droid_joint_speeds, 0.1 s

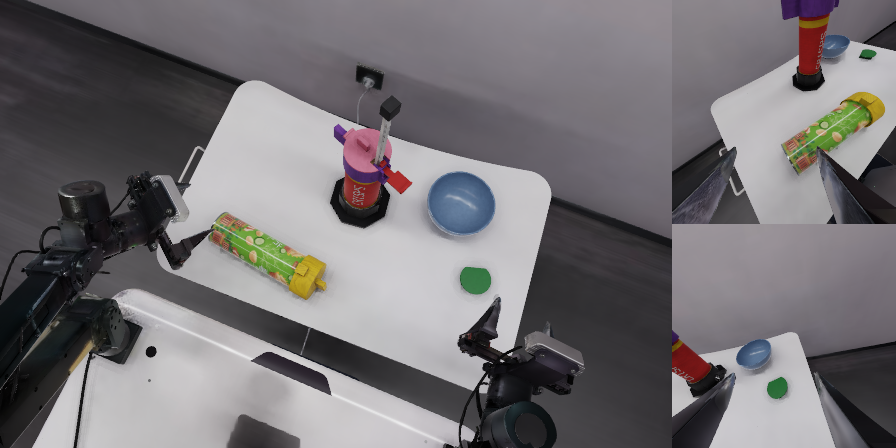R joints 3 0 0 -11 3 13, 243 -307 193, 97 -2 -23, -7 -97 -22, 88. L joints 15 44 12 -8 40 40, 243 251 147, 69 -49 -53, -64 -76 -14, 88. Camera 75 -68 912, 28 10 -95, 34 -94 0

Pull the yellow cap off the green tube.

[0.00, 0.00, 0.00, 0.00, 0.00, 0.00, 0.00, -0.13, 0.65, 0.37, -0.36, 0.04, 0.78, 0.00]
